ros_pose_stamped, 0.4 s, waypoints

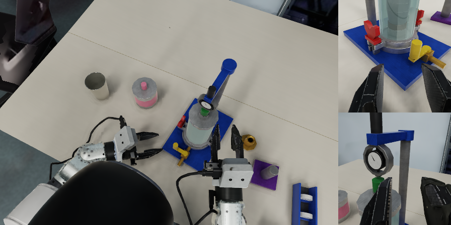R 296 -48 222, 85 50 15, 50 -86 2, 28. L 240 92 53, 71 -68 -20, -68 -73 6, 38. Camera 92 -37 697, 34 21 -92, 52 -85 0
right_pose: {position: {x: 0.2963, y: -0.0476, z: 0.2221}, orientation: {x: -0.627, y: -0.177, z: -0.734, w: 0.192}}
right_gripper: {position: 0.0283}
left_pose: {position: {x: 0.2398, y: 0.0920, z: 0.0528}, orientation: {x: 0.728, y: -0.267, z: 0.579, w: 0.253}}
left_gripper: {position: 0.0379}

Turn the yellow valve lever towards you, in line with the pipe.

right_pose: {position: {x: 0.2983, y: -0.0205, z: 0.2504}, orientation: {x: -0.589, y: -0.165, z: -0.764, w: 0.206}}
left_pose: {position: {x: 0.2392, y: 0.0744, z: 0.0518}, orientation: {x: 0.714, y: -0.284, z: 0.587, w: 0.255}}
left_gripper: {position: 0.0277}
